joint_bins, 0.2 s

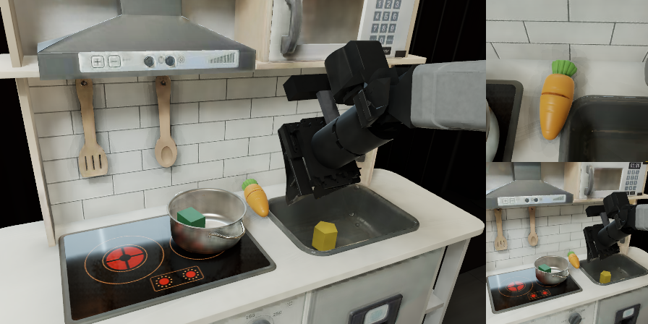R joints -5 87 73 -28 -5 -4, 406 -20 135, 74 4 -67, 4 -100 -1, 49. Camera -21 300 421, 82 -40 -41, -42 -90 5

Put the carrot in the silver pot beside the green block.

131 128 128 128 130 128 169
